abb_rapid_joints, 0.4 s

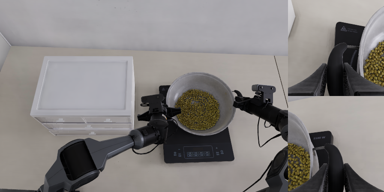R joints -22 101 -54 70 40 -84, 403 -373 128, 66 31 -68, 13 -94 -31, 20. L joints -62 117 -80 55 42 -108, 357 -46 119, 69 -6 -72, 14 -97 21, 21. Camera 3 2 935, 44 2 -90, 5 -100 0
T_ROB_R: MoveAbsJ [-21.7,101.2,-54.5,70.5,40.4,-83.6], vmax, fine, tool0;
T_ROB_R: g_MoveTo 20.0;
T_ROB_L: MoveAbsJ [-61.6,116.6,-79.9,54.7,42.3,-108.4], vmax, fine, tool0;
T_ROB_L: g_MoveTo 20.8;

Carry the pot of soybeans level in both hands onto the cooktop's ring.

T_ROB_R: MoveAbsJ [-21.5,102.2,-53.9,71.4,40.6,-83.6], vmax, fine, tool0;
T_ROB_R: g_MoveTo 0.0;
T_ROB_L: MoveAbsJ [-61.6,116.8,-78.8,57.2,43.0,-110.0], vmax, fine, tool0;
T_ROB_L: g_MoveTo 0.0;
